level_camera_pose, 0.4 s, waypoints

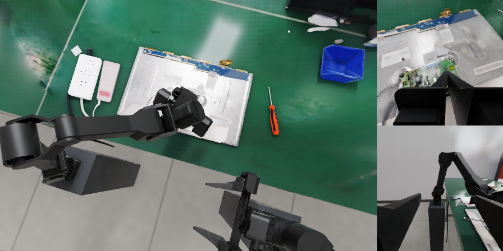R 34 502 -62, -95 -3 30, 30 1 96, 85. L 5 726 226, 36 76 54, 83 1 -56, 0. Camera 781, 0 98 22, 100 0 0
R509625235405497530530501596085 L501681306536576554583501444000

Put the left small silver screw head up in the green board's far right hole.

R508625235404497529529501596085 L501682307536576555583501444000
